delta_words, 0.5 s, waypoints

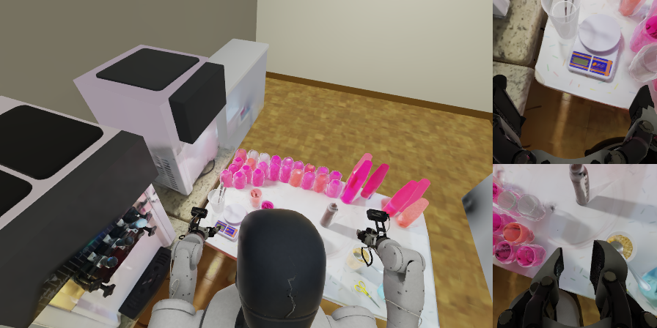R 498 907 444, -2 69 73, 98 14 -10, 31. L -183 1014 537, 14 59 80, 98 1 -18, 121. Camera 1285, 1 73 68, 100 -1 0

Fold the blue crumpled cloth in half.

R right 128 down 38 near 107 tipnear 13 cw 30 tipleft 9 close 1
